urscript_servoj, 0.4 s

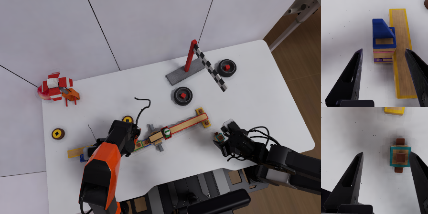R joints 47 76 -41 23 -11 30, 189 -171 81, 45 24 -86, 28 -95 -12, 54. L joints -28 116 -74 80 53 -133, 255 353 92, 4 86 -51, 100 -4 0, 52. Camera 177 86 823, 27 -7 -96, -26 -97 0
servoj([0.8287, 1.3339, -0.7177, 0.4009, -0.1837, 0.5227]) # right
rq_move(107) # right
servoj([-0.4846, 2.0327, -1.2987, 1.4046, 0.9300, -2.3175]) # left
rq_move(113) # left

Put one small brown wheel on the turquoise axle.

servoj([0.8478, 1.3061, -0.6676, 0.4093, -0.2389, 0.4937]) # right
rq_move(108) # right
rq_move(108) # left
